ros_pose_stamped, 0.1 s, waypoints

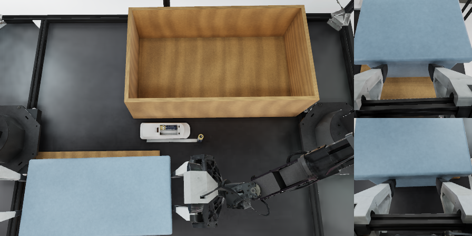R -143 -11 125, 0 77 -64, 100 -1 -1, 63. L -149 335 139, 0 -76 -65, -100 -3 4, 63. Camera -159 -23 805, 28 1 -96, -1 -100 -1
right_pose: {position: {x: -0.1431, y: -0.0108, z: 0.1252}, orientation: {x: -0.644, y: -0.636, z: -0.298, w: 0.303}}
right_gripper: {position: 0.0630}
left_pose: {position: {x: -0.1492, y: 0.3352, z: 0.1392}, orientation: {x: 0.658, y: -0.625, z: 0.288, w: 0.306}}
left_gripper: {position: 0.0630}

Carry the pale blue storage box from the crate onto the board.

right_pose: {position: {x: -0.1322, y: -0.0017, z: 0.1179}, orientation: {x: -0.638, y: -0.632, z: -0.317, w: 0.306}}
left_pose: {position: {x: -0.1439, y: 0.3261, z: 0.1197}, orientation: {x: 0.647, y: -0.624, z: 0.316, w: 0.304}}
